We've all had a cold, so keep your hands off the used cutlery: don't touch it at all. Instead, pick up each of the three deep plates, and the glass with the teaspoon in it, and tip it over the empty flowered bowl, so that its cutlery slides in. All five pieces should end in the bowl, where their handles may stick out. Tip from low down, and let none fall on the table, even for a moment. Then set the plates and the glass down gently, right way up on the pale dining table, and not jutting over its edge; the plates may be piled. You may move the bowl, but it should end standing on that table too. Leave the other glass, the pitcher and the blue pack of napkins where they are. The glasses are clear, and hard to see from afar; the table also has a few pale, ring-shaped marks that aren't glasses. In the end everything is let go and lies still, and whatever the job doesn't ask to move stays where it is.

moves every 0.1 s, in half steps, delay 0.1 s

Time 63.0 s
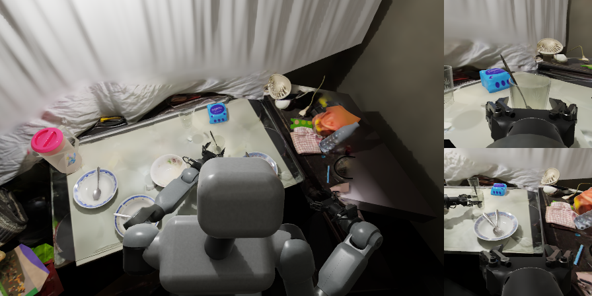C558 R612789367468558575591497541090e580772242 L501827454546523586588500453083e423778319

L498502501500500500460
L496502501500500500460
L498502501500500500460
L497502499500500500460
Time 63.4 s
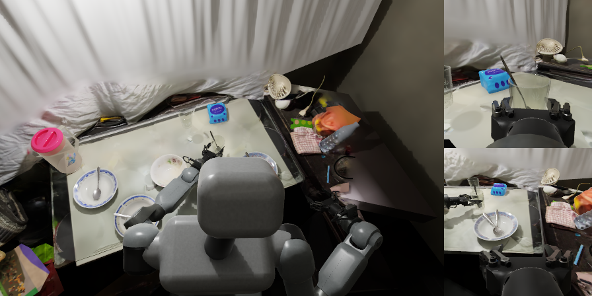C558 R612789367468558575591497541090e580772242 L502828454546522586588500452071e423778320

L497490499
L497480499
L501468502
L504458505
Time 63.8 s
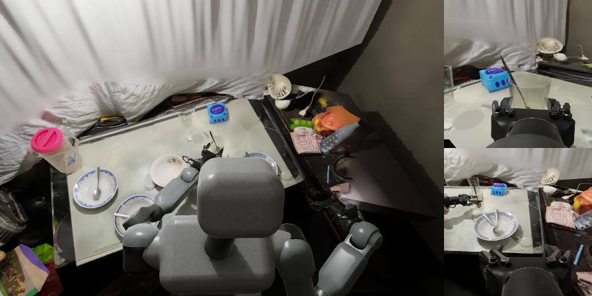C558 R612789367468558575591497541090e580772242 L501826454546524585588500453071e421778319

L504454505
L501464504e483492506
L501464504e484490508
L503462503
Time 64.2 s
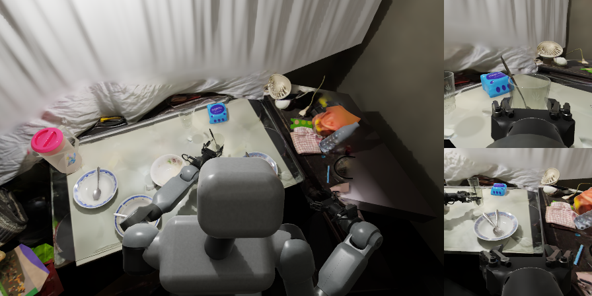C558 R612789367468558575591497541090e580772242 L501822454546524586588500453071e419777319

L508456504
L506464504
L502476506
L499484504
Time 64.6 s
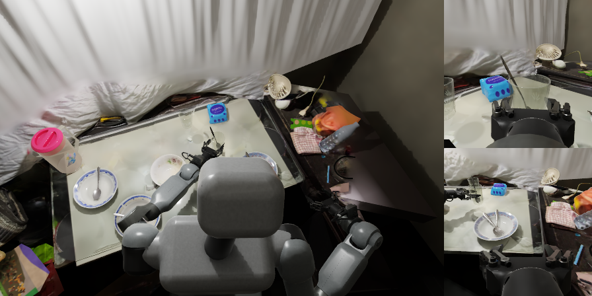C558 R612789367468558575591497541090e580772242 L501817454546524585588500452071e417776319

L499488504
L499488504
L501488504
L501488504
L501490504
L501492504
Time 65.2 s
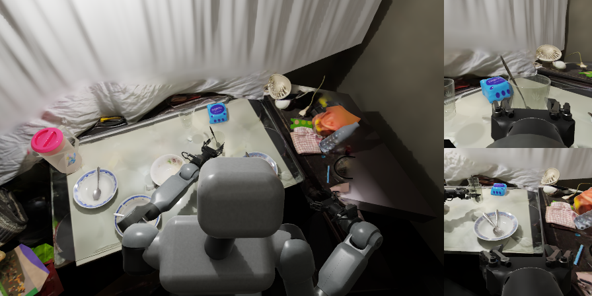C558 R612789367468558575591497541090e580772242 L501816454546523586588500452071e417776320

L501496502
hold
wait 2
L491498499501500504490e493498498
L463498492509502514490e469492490
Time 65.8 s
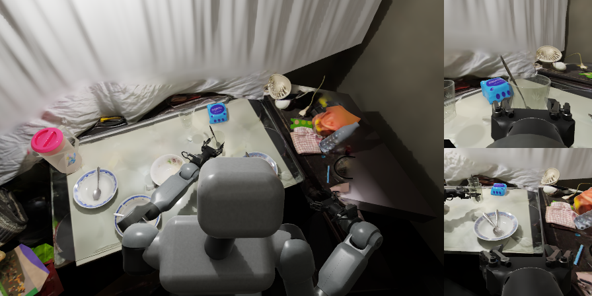C558 R612789367468558575591497541090e580772242 L501815454546522586588501452071e416775319

L424498482518506526490e439480477
L395502467523508536490e413468465
L383496450527514546490e396454456
L384490429529520551490e386438447
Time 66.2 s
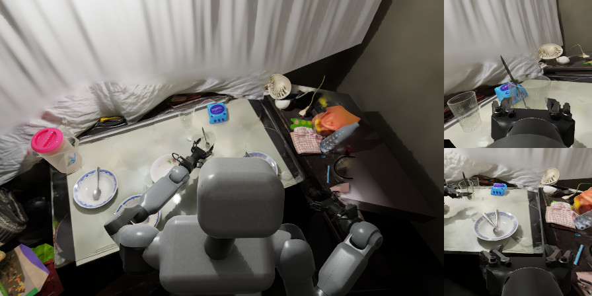C558 R612789367468558575591497541090e580772242 L484814450546519587583526450071e403770314

L388486412530526555490e382422442
L401490393528532556490e387406438
L415492379524534555490e397394437
L424498370516536552490e410388438
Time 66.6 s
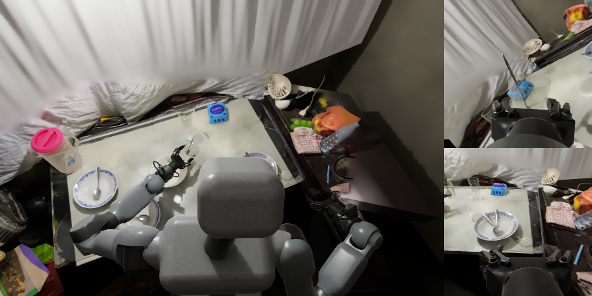C558 R612789367468558575591497541090e580772242 L461811432555521581553566447071e380754303

L440500366512538547490e428388445
L449504374508536542490e443394452
L461506389503530533490e461408461
L470504415502522523490e474428473
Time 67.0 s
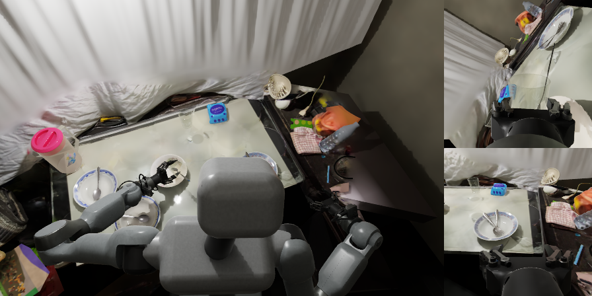C558 R612789367468558575591497541090e580772242 L449811406565535567513582445071e366732292

L481504447500512513490e486456484
L493504479499504504490e495482493
L498502494
hold
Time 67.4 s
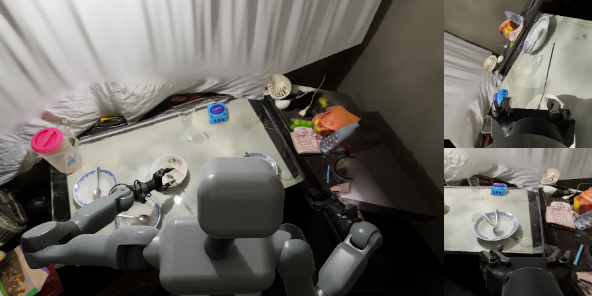C558 R612789367468558575591497541090e580772242 L446811397568540562502583444071e363724289

L496502501
L496502499
L496502499
L496502499
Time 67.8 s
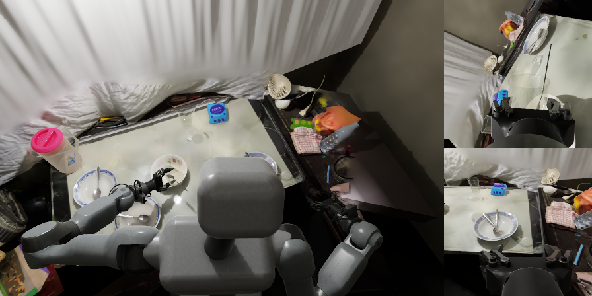C558 R612789367468558575591497541090e580772242 L446811397568539562502583445071e363724289

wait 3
L491502510497498503490e501498502
L473502533495494510490e499498509
L450496562491490516490e500496517
L433488581486486520490e500494523
L425476588483484519490e501492527
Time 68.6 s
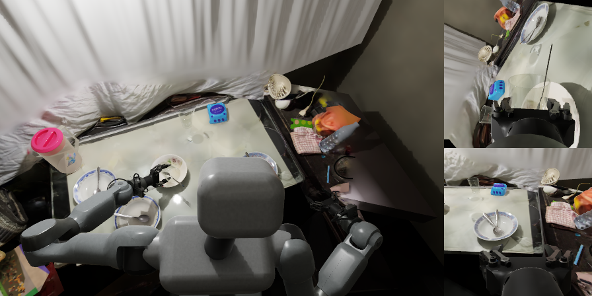C558 R612789367468558575591497541090e580772242 L438812404561550562498579439071e363723291

L429464580482484515490e500490530
L434458566483484512490e500488525
L451460547486488509490e500490519
L474472528491494503490e500494513
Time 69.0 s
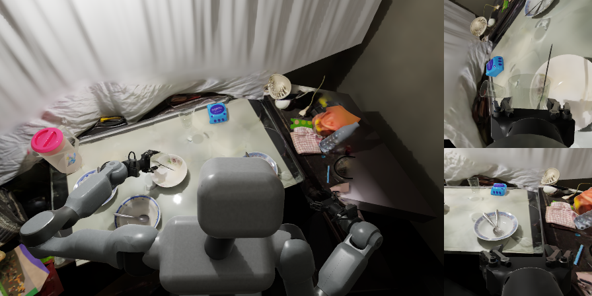C558 R612789367468558575591497541090e580772242 L423805419546565560498569427071e363721296

L492486513e500498506
L499498503
hold
hold
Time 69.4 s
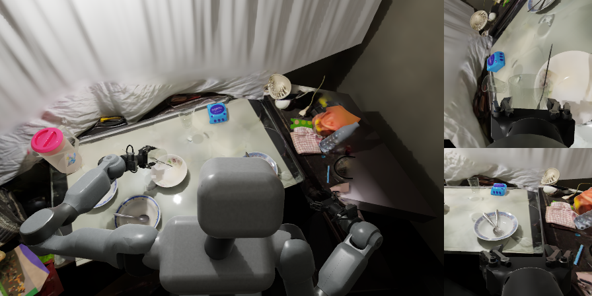C558 R612789367468558575591497541090e580772242 L422804421546566559498567426071e363720298

hold
L500504500505500507490
L500510500509500514490
L507518495511500519490
L509526495512500523490
L513524495510502518490
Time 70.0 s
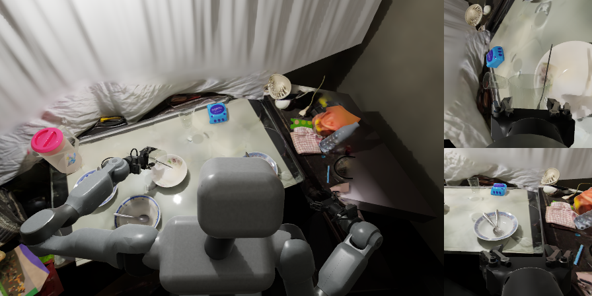C558 R612789367468558575591497541090e580772242 L421806421537567565491572431071e363721297

L513524495510502518490
L505526496514500521490
L513526493511502519490
L514524493512502523490
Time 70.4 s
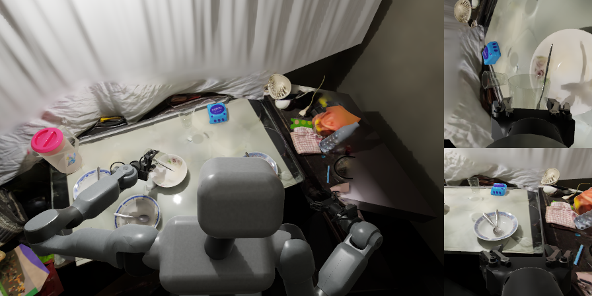C558 R612789367468558575591497541090e580772242 L422811421527566570479576438071e364723298

L513518495516500528490
L518512490517502530490
L519504489517502530490
L518494490517500530490
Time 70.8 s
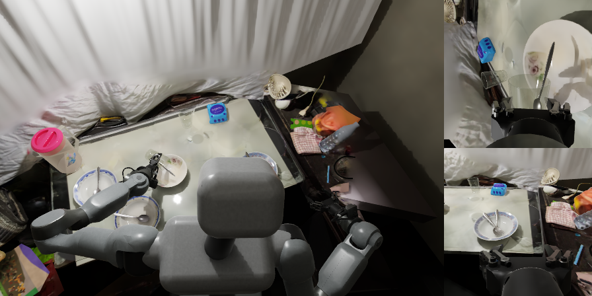C558 R612789367468558575591497541090e580772242 L423814420513561578463576447071e365727301

L522488490517502530490
L508490499514502523490
L490494508509502514490
L471494514509500514490e503514490
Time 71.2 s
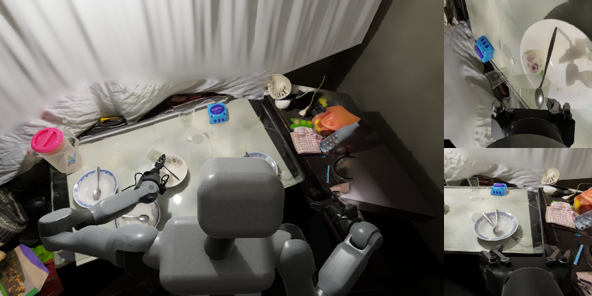C558 R612789367468558575591497541090e580772242 L425812419503553584448573456071e367731303

L468492518510498516490e505516490
L482498510505498507490
L483494512504500505490
L477492514505500507490
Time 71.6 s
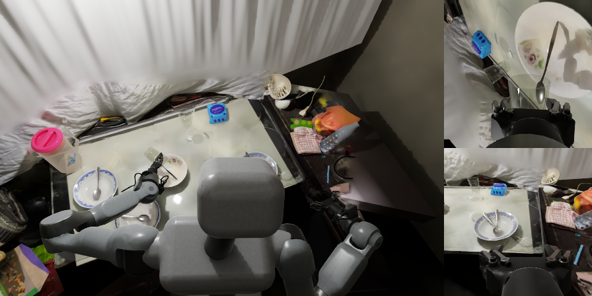C558 R612789367468558575591497541090e580772242 L420812422499550587443571459071e368733302

L470492517505498509490
L471494519505500509490e502514489
L474496516505500507490e504516486
L475496513504498505490
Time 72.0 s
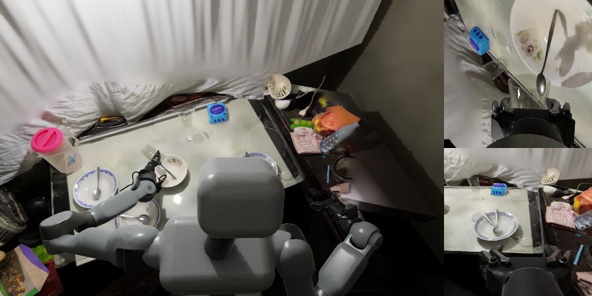C558 R612789367468558575591497541090e580772242 L415811425497547588439569461071e368733301

L479496514504498505490
L481494513504500505490
L481492513504500505490
L481492513504500505490e504514488
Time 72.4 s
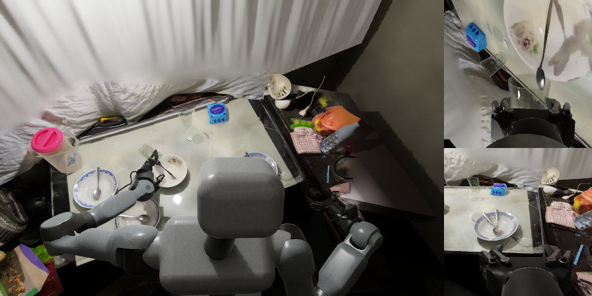C558 R612789367468558575591497541090e580772242 L412811426495545589437568462071e368735300

L483494512e505518485
L484498510503498503490
L486496509
L491496505
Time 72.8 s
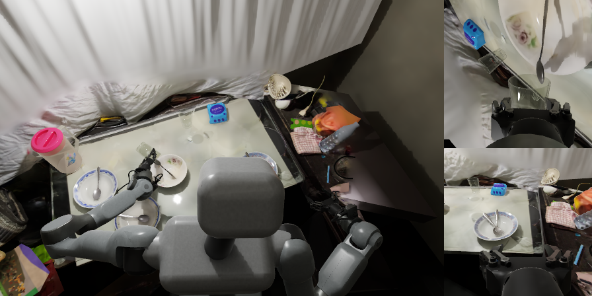C558 R612789367468558575591497541090e580772242 L409811428494544590435567463071e369736298

L491494505
L490494508501500504490
L488494508e504514488
L488494508e505518485
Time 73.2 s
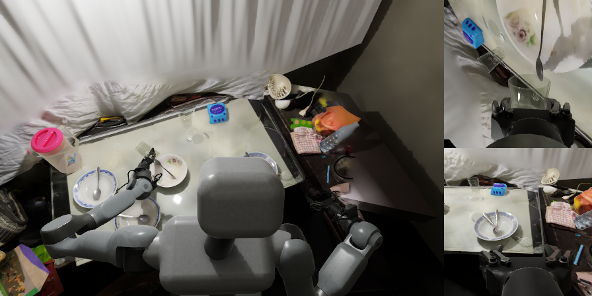C558 R612789367468558575591497541090e580772242 L407810429494543590434566464071e369737298

L487498505503498501490
L486496507
L490496508503500503490
L490494508
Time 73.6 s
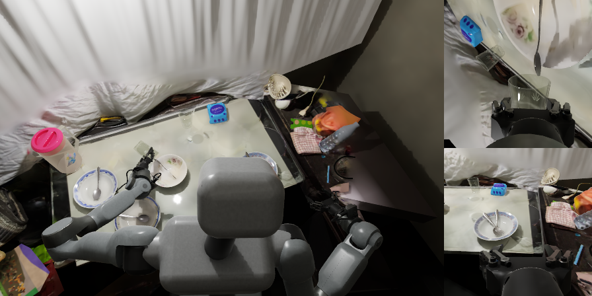C558 R612789367468558575591497541090e580772242 L405810430493542590433565464071e369739296

L490496508
L488494508503500503490e506514492
L490494508e507516489
L493498505
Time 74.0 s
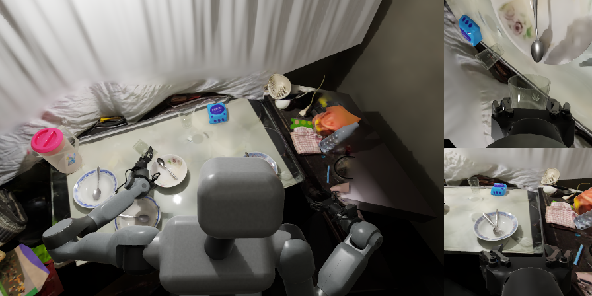C558 R612789367468558575591497541090e580772242 L404810431493541591432565465071e370740296

L497496503
L497496503
L499496503
L499496503
L498496501
